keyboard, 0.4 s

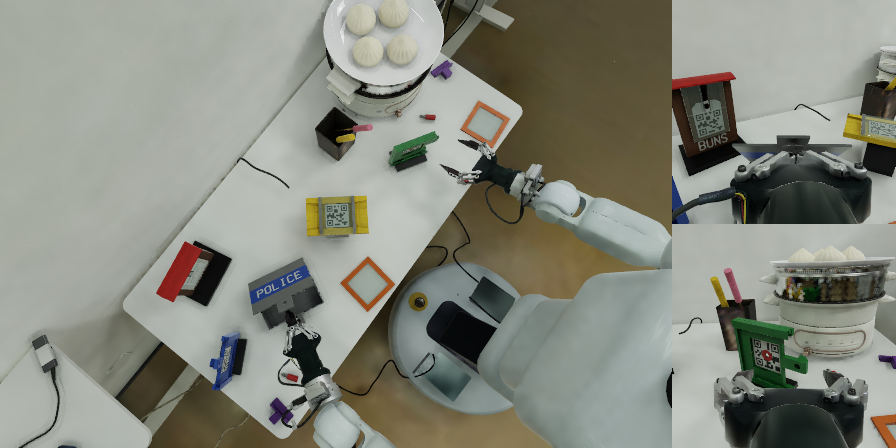R 313 1071 381, -77 33 55, 60 8 80, 91. L -123 1017 -34, -42 32 85, 90 -1 44, 0. Camera 1176, 0 99 17, 100 0 0

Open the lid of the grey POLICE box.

L> a19 r22 w38 k1
